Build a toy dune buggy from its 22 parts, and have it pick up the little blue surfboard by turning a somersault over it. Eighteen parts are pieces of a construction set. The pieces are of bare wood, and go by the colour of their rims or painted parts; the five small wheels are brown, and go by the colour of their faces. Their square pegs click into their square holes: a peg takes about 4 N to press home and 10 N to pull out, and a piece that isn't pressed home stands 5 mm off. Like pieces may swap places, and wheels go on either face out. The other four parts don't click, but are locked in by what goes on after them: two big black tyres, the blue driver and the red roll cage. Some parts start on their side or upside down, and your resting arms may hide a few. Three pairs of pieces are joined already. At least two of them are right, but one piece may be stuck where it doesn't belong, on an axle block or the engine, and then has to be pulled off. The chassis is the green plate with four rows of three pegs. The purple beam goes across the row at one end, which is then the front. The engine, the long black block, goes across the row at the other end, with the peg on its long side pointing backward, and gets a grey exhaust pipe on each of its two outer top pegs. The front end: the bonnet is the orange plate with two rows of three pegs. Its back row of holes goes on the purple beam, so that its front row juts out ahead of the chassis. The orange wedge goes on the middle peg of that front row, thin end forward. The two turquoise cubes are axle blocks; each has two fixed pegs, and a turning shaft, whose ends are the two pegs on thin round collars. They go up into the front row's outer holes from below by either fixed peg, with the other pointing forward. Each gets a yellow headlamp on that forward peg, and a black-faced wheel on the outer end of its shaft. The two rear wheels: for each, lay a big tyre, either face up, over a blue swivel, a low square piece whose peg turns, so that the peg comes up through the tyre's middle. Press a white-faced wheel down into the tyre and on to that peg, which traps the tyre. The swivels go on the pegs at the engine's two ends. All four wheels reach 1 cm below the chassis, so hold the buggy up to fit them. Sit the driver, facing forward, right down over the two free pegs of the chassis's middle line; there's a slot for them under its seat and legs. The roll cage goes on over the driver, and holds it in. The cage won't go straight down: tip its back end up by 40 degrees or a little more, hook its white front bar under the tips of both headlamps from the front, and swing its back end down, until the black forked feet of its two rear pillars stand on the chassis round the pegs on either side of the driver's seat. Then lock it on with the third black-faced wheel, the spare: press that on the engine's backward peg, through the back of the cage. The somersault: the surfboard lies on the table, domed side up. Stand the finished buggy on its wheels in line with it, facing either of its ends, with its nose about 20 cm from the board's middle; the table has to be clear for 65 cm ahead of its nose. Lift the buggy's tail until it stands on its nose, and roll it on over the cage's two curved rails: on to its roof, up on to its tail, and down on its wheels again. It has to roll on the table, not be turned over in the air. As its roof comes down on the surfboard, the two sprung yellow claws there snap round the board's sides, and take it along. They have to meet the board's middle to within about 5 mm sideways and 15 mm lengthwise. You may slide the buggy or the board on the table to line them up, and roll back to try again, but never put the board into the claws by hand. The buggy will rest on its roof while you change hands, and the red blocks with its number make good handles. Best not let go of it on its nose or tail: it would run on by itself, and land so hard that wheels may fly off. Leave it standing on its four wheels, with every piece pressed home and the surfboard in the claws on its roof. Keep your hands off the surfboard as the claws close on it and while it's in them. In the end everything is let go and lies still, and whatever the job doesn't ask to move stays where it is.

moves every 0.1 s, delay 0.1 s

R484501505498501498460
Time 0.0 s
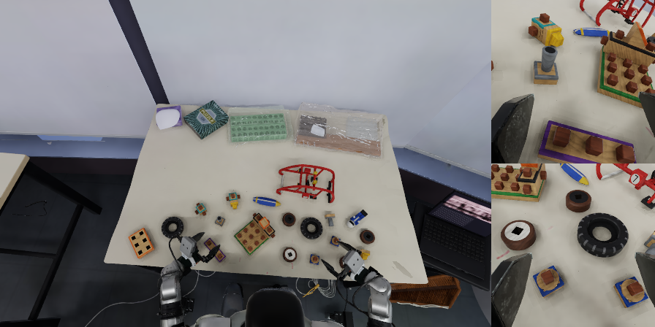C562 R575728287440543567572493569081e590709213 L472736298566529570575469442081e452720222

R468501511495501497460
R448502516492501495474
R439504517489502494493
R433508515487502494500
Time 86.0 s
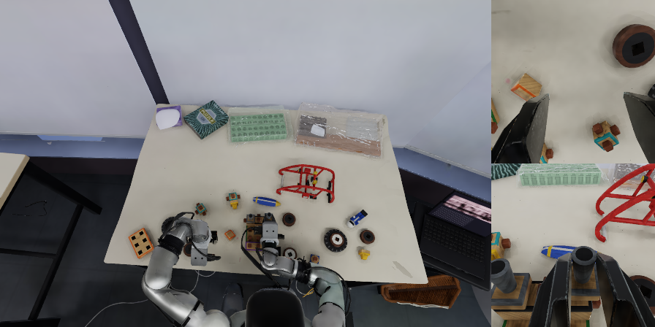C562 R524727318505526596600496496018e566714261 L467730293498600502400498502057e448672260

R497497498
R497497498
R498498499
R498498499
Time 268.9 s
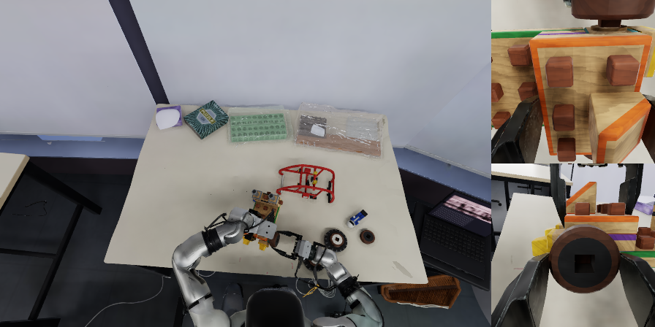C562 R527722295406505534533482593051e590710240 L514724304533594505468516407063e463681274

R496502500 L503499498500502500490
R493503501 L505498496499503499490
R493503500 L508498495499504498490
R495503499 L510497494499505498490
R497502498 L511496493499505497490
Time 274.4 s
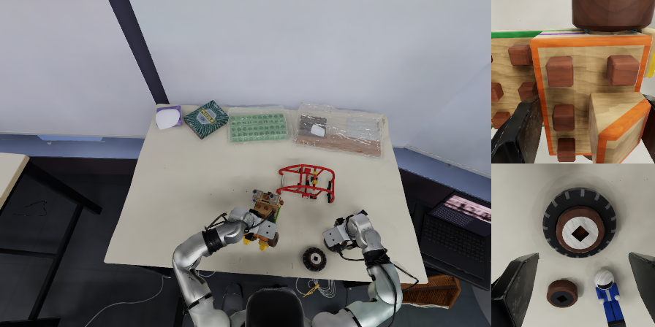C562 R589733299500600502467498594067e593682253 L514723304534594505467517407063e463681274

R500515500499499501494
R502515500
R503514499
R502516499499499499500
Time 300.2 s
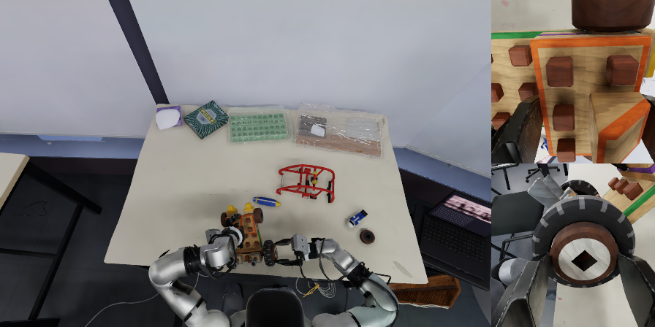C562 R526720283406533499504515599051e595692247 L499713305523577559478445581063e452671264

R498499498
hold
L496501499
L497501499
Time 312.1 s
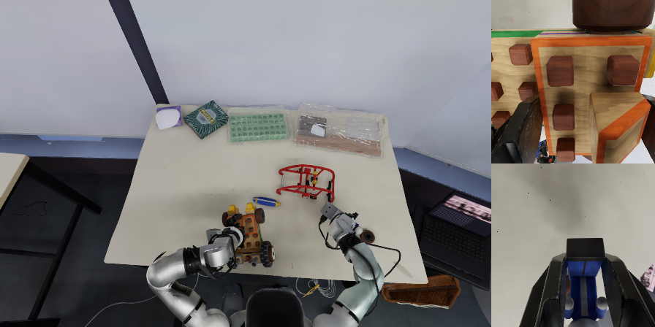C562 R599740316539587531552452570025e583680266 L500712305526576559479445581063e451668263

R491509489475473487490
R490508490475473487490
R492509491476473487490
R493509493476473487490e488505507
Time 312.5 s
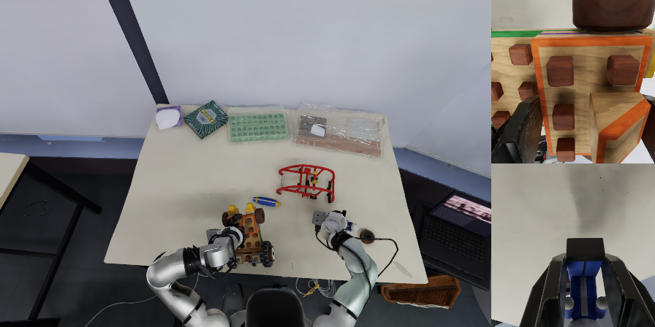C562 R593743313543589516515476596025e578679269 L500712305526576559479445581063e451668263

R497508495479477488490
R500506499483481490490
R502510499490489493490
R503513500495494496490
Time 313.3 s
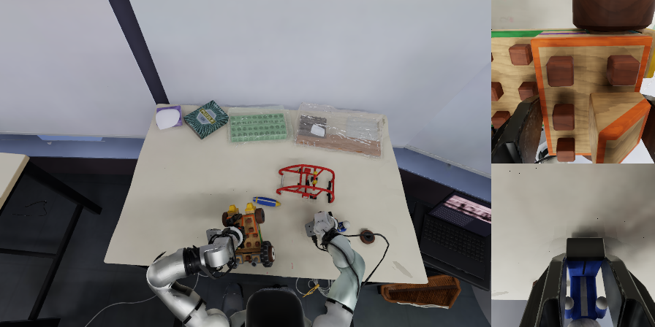C562 R591751311549587506487501599025e573684272 L500712305526576559479445581063e451668263

R503499502
R503499501
R503499501
R503499501
R502499501
R502499501
hold
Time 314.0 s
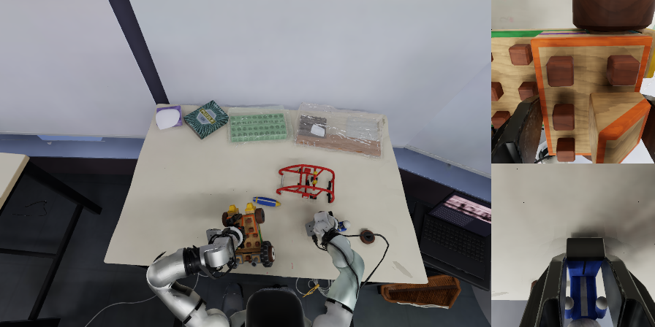C562 R592751311550586506487500599025e573684272 L500712305526576559479445581063e451668263

hold
hold
hold
R500501499500500500519 L504505500496494499490
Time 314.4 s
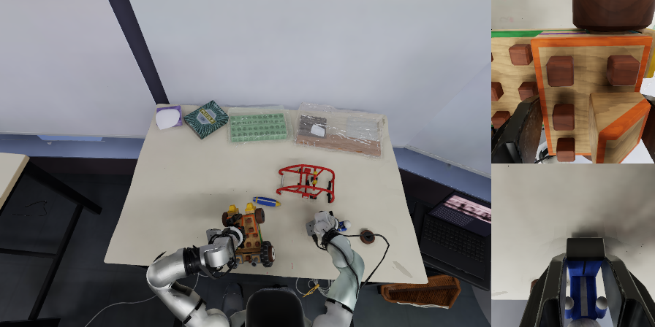C562 R592750311550586506487500599025e573684272 L500712305526576559479445581063e453668264

R500501500500500500519 L508509500493489499490
R496489499500500500514 L512513499488483498490
R493477498 L511516498486479497490
R491463497 L512518498484477497490
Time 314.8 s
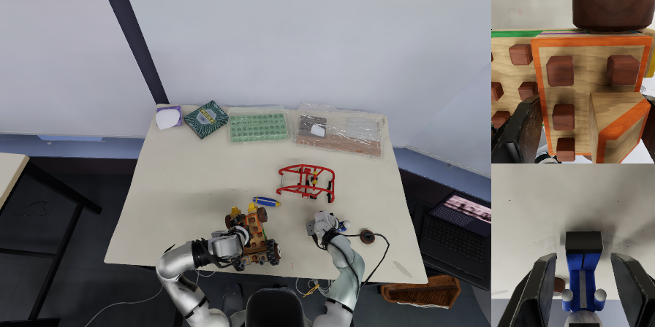C562 R591747312550586507487499599042e573681272 L504715305518582554465454582063e459669269

R492457496 L511519497484477497490
R495461496 L513518497484477496490
R498468497 L513519497484477496490
R499478498 L514519496484477496490
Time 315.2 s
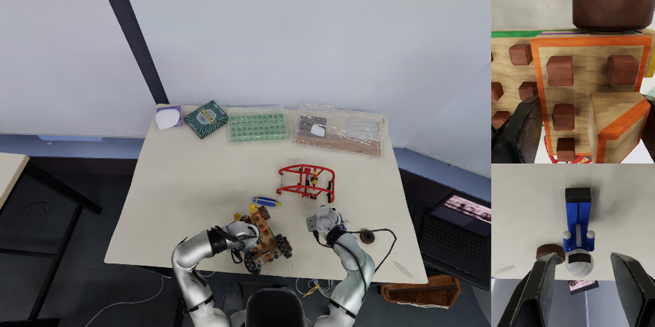C562 R589734311550586507488499599042e575672270 L508721305508589545446466577063e467668274

R499482499 L514518497484477496490
R499490499 L514517497484476496490
R500495500 L515517497484476496490
L515516497484476496490
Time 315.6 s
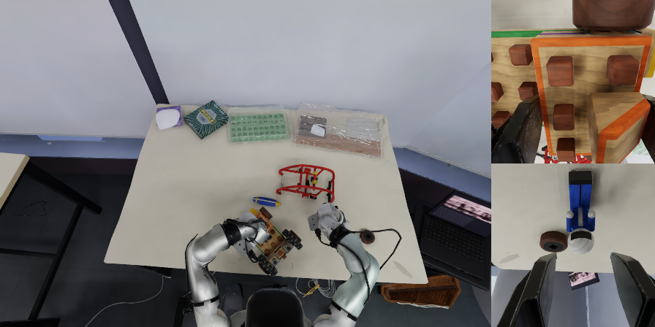C562 R589729311550586506488500599042e576669269 L514728304500596528424482563063e478671277

L515516497484477495490
L514517496483477495490
L513518496483477495490
L510515495485480496490
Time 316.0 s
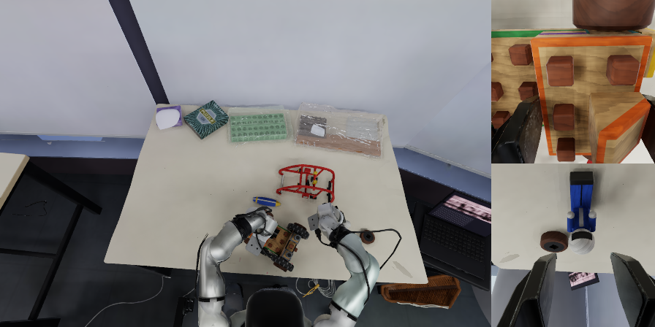C562 R589729311550586506488500599042e576669269 L519734304498599511410494542063e486675278

L507512496487483496490
L504512497492490497490
L504514497495496497490
L502513497498499498490
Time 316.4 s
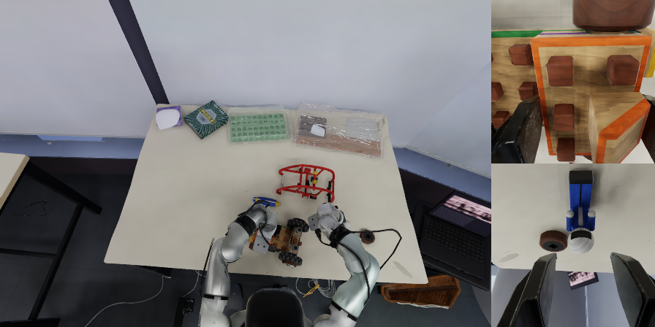C562 R589728311550586506488500599042e576669269 L520739304498600502404498529063e491680279

L503511497
L503506497
L503503497
L503502496
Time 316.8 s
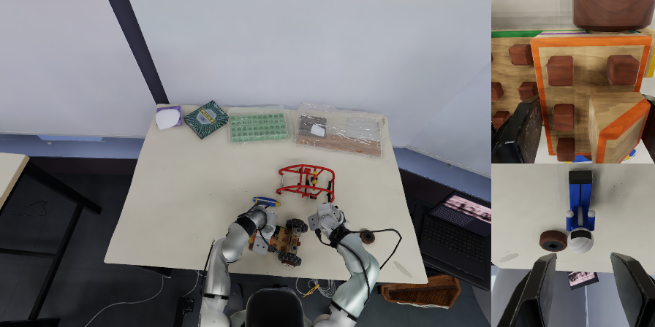C562 R589728311550586506488500599042e576669269 L520742304499600501404498528063e491682279

L503502496
L503502496
L503502496
L502501496
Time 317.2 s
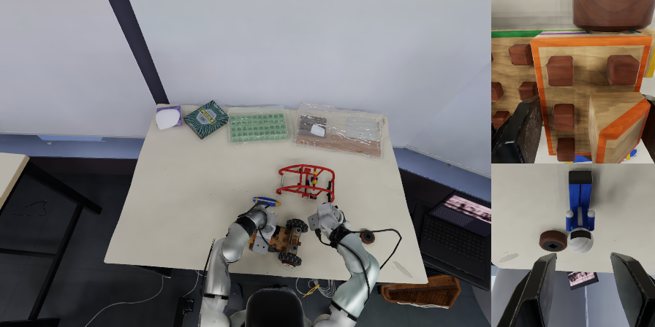C562 R589728311550586506488500599042e576669269 L520742304499600501404499528063e491682279

L502501497
L502501497
hold
hold
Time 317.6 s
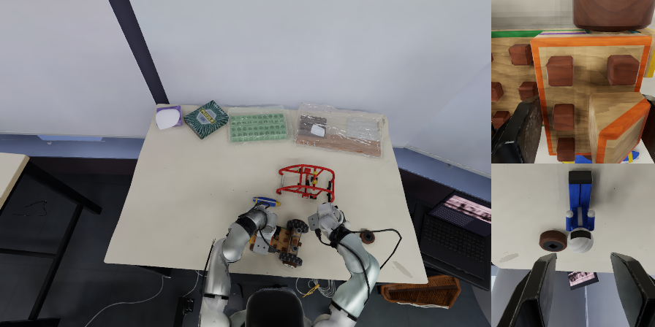C562 R589728311550586506488500599042e576669269 L521742303500600501404500528063e491682279

hold
hold
hold
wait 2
R502499500499491501513 L500499500500500500519
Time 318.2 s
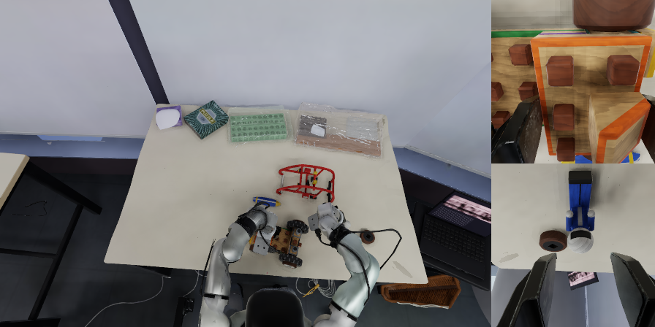C562 R589728311550586506488500599042e576668269 L521742303500600500404500528063e491682279

R504498500498483501513 L500499500500500500519
R506497499496473502507 L499482501500499500514
R505499499494468502500 L497465501500497500500
R506499499493465502500 L483450499498486495500
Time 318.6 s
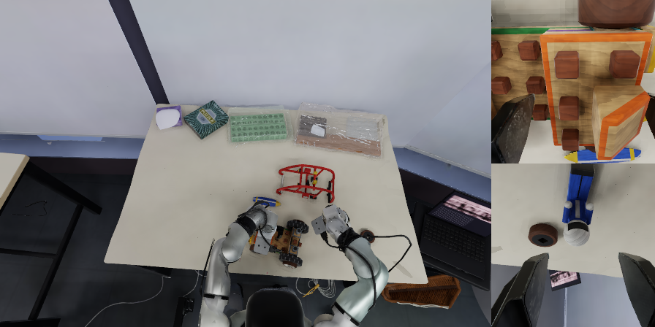C562 R592726311545588517464501593054e581666264 L521736304502600500404502527080e487678278

R505500499492463502500 L471447495495477491500
R505499498492463502500 L452464492494470488500
R506498498493464502500 L445484486493472488500
R506499497493465502500 L435499487493471489500
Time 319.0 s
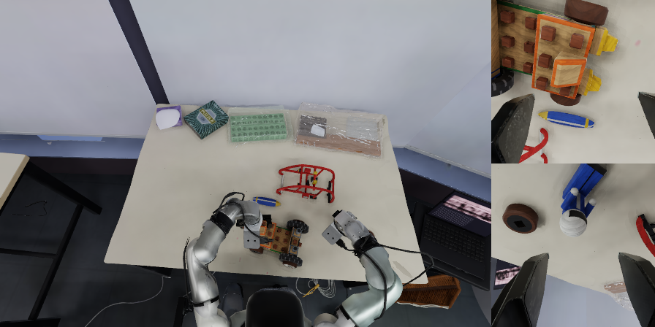C562 R594725312534590526432504573054e585664259 L508722304514599499401514499080e473670275

R507499496492465502500 L438502488493473488500
R508500496492465502500 L437504489493473488500
R509500496492466502500e498506506 L436503490494473487500e464516468
R508501496492466502500 L446508492495476489500e474517475
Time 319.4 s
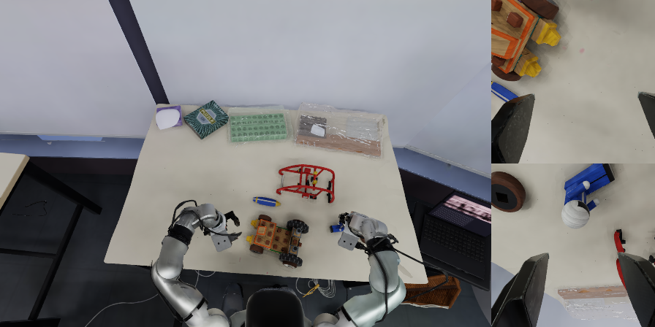C562 R596723312518593532408504538054e586664258 L484721302529596499412526462080e453670265

R506501497492466502500 L456510496497480491500
R506502497494471501500 L470511498499486494500
R507505496494476500500 L477511499499489495500
R507509496495485500500 L488507500499494497500
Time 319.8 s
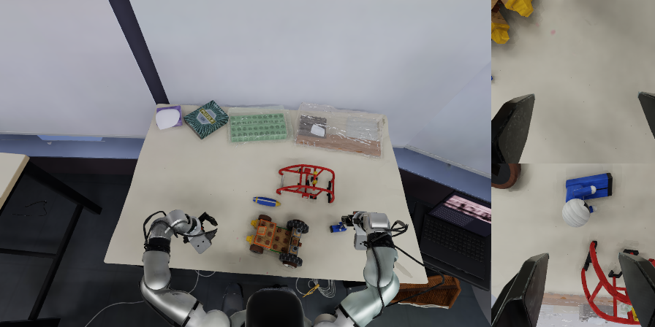C562 R597723312501595530400501500054e584665261 L469725300538592503426532441080e446675259

R506512498497490499500 L495504500499497499500
R504509498498496499500 L499503499
R503506499 L499503498
R502504498 L499503498
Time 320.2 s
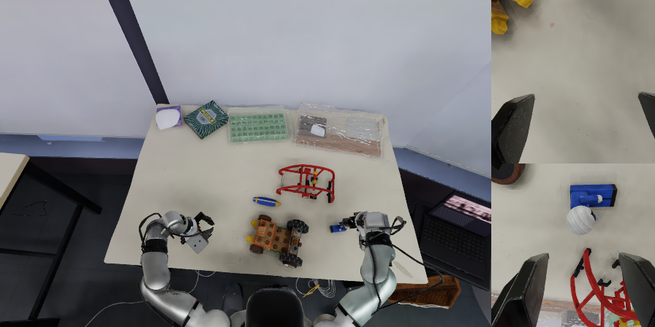C562 R598725312498596527401501488054e583667262 L467726301540592505429534439080e446676258

R502504498 L499503498
R502504497 L499503498
R502504498 L499502498
R501503498 L499501499
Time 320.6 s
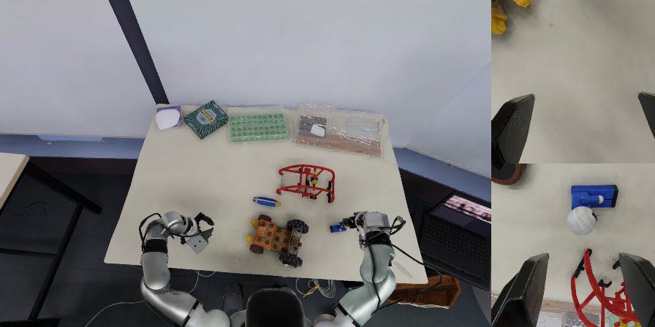C562 R598726312498596527401501488054e583667262 L467726301540592504429534438080e446676258

R501502499
hold
hold
hold
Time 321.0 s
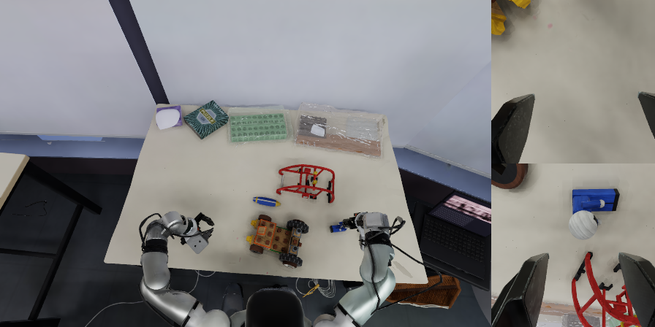C562 R598726311498596526401501488054e583668263 L467726300540592504429533438080e446676258

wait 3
R500509500500499501500
R500517500500498502500
R499513501
R497510503501498503500
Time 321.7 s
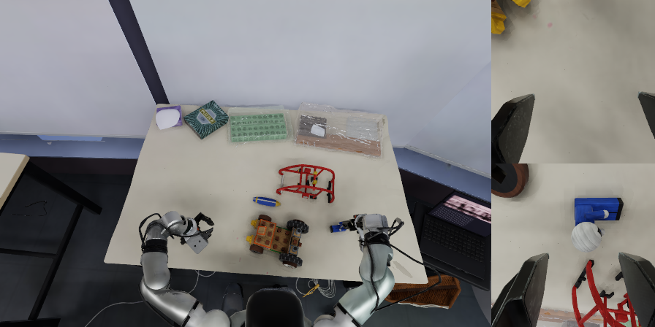C562 R599730310498597525401501487054e584669263 L467726301540592504429533438080e446676258

R496510504501499503500
R497513503
R497507504
R497505504
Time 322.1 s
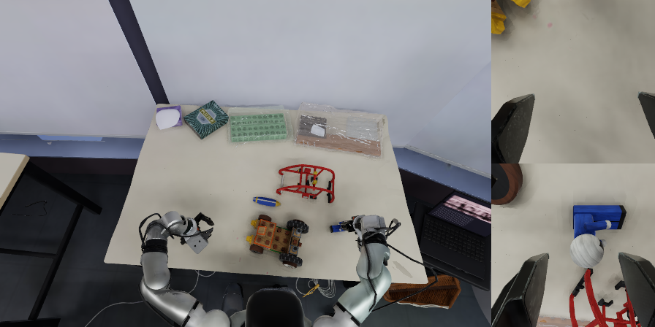C562 R599735311496597524401500486054e583672264 L467726301540592504429533438080e446676258

R497505503
R498507503
R498506503
R498506504
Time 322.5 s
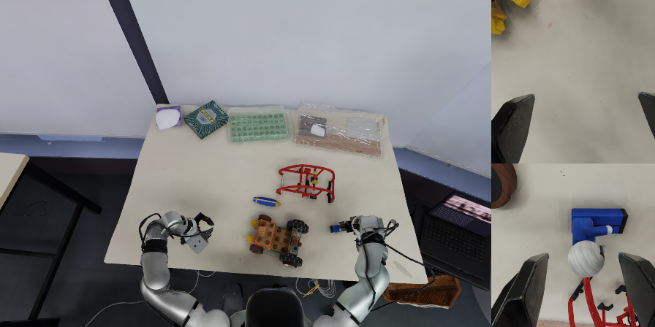C562 R599738311496597524401499485054e583674265 L467726301540592504429533438080e446676258

R498505503
R498502503
R498500502
R499499502
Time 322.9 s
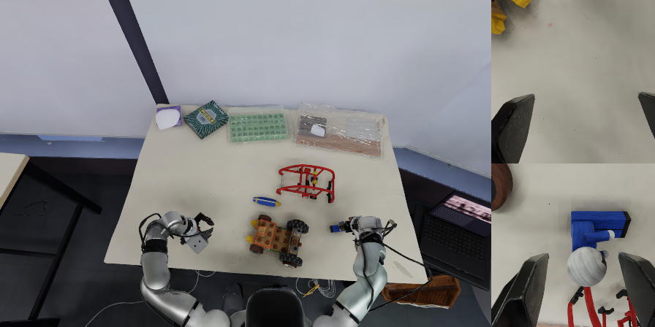C562 R598739312496597525401499485054e583676265 L467726301540592504429533438080e446676258

R498499502
R499499501
hold
hold
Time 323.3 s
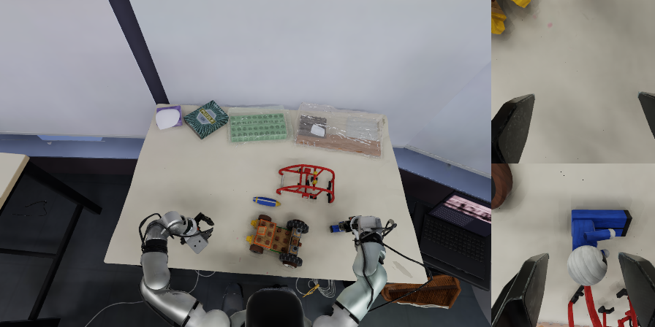C562 R598739312496597525401499485054e583676265 L467726301540592504429533438080e446676258

hold
hold
R500499500500499500460
R500500500500499500460
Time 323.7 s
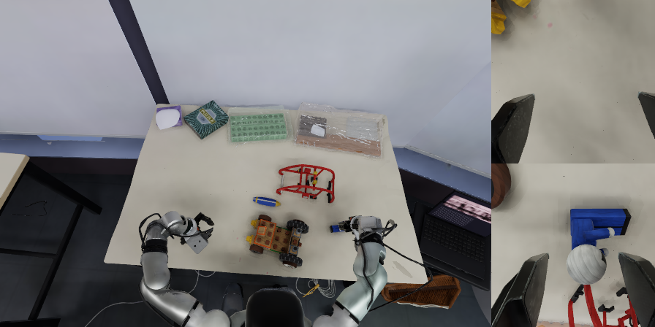C562 R598739312495597525401499486048e583676265 L467726301540592504429533438080e446676258

R500500500500499500474
R500500500500500500487
R500500500500500500487
R501500500500500499487
R500482499
R500464499500501500490
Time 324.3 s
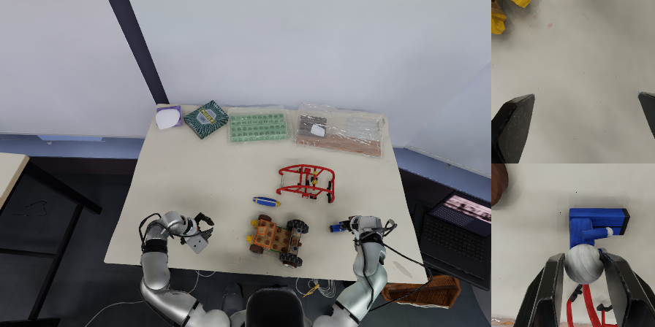C562 R598738312494596526401498485029e583674265 L467726301540592504429533438080e446676258

R498446493499503500490
R495440486497505499490
R491437480496507499490
R489439477495507499490
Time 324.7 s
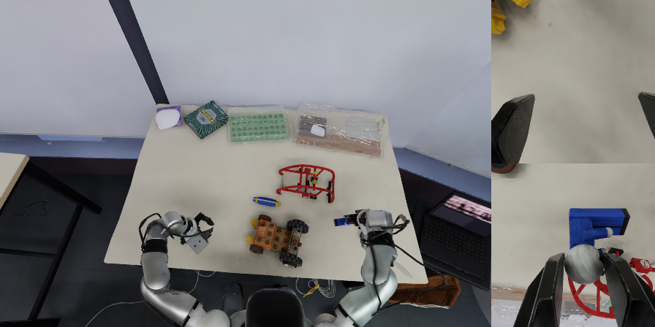C562 R595714311495595530401498490029e582661261 L467726301540592504429533438080e446676258

R489440477495508499490
R490439478496508499490
R478450478496509498490
R468461477497509498490
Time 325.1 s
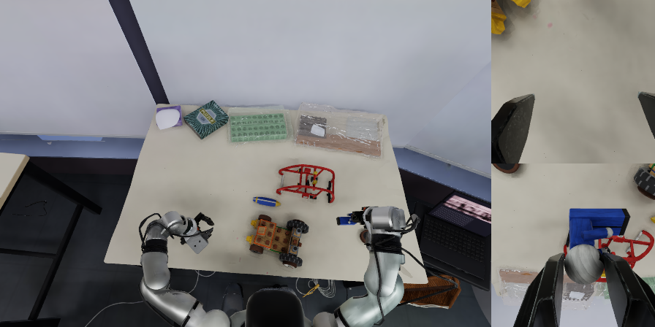C562 R589691305497596529400497498029e577650256 L467726301540592504429533438080e446676258

R448482476497508500490
R433496476496507502490
R424505475496508503490
R411501474497509504490e501488477
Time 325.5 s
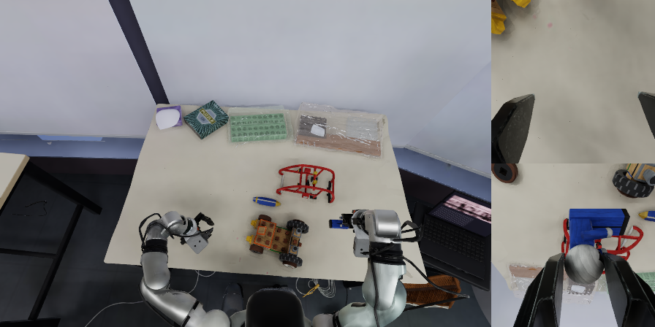C562 R577687301503596529400502504029e572642250 L467726301540592504429533438080e446676258

R402502469497512505490
R406512463492515505490
R441542476491514503490e486496506
R473562497495512502490e498512524
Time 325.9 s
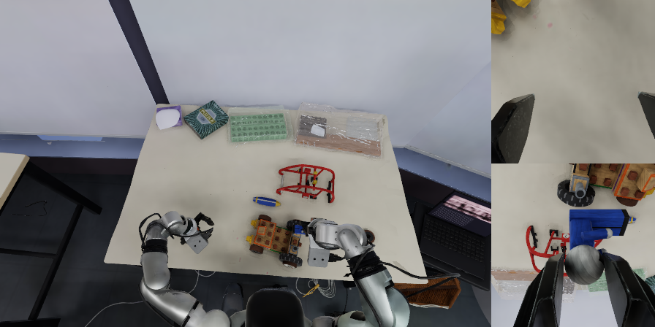C562 R547690294504596527401500514029e569639247 L467726301540592504429533438080e446676258

R484569508499509502490
R484567512503505499490
R486557511503504499490e491523535
R489547510503504500490e496526531
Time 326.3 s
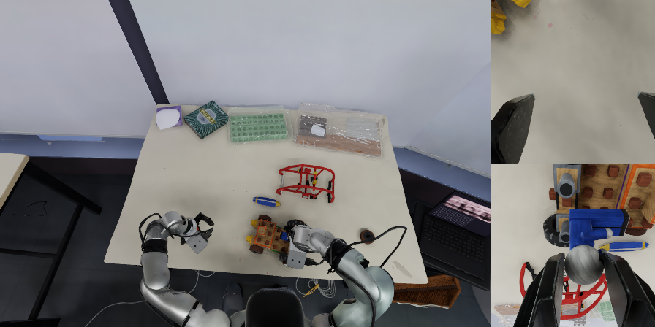C562 R543713295505597523403500524029e567643256 L467726301540592504429533438080e446676258

R489531509504502502490
R491521507504500501490
R494515503
R496512501
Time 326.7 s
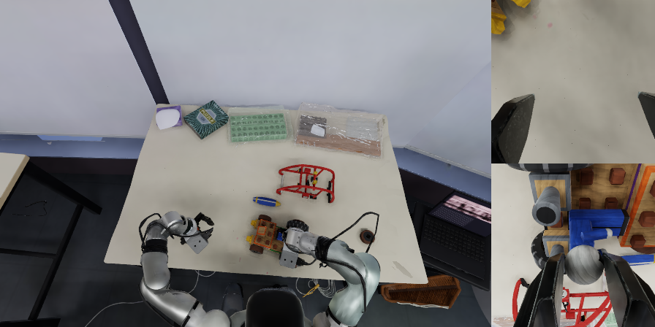C562 R541726298506597525404499528029e566650264 L467726301540592504429533438080e446676258

R497507500e503508505
R497503500e503506504
R496500500
R496499499
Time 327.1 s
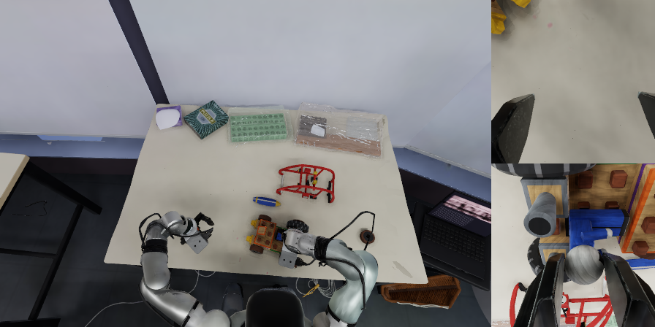C562 R541727298506597525404498528029e566652265 L467726301540592504429533438080e446676258

R497500499
R497500499
R498500499
hold
